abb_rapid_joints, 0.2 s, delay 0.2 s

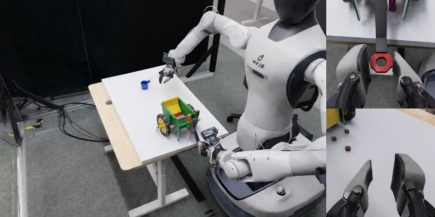R joints -76 3 19 -70 -45 -38 -66, 344 -493 123, 73 65 -21, 67 -75 0, 24. L joints 38 -47 5 -86 49 -28 18, 370 18 79, 8 -93 -36, -100 -8 0, 27. Camera 880 695 971, -32 -71 -63, -91 41 0
T_ROB_R: MoveAbsJ [-76.4,3.5,19.1,-69.8,-44.7,-38.1,-65.7], vmax, fine, tool0;
T_ROB_R: g_MoveTo 23.9;
T_ROB_L: MoveAbsJ [38.3,-47.4,5.0,-85.7,49.0,-27.7,18.1], vmax, fine, tool0;
T_ROB_L: g_MoveTo 27.4;

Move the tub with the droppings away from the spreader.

T_ROB_R: g_MoveTo 24.3;
T_ROB_L: MoveAbsJ [38.7,-48.1,5.3,-84.5,49.7,-27.8,19.1], vmax, fine, tool0;
T_ROB_L: g_MoveTo 0.0;
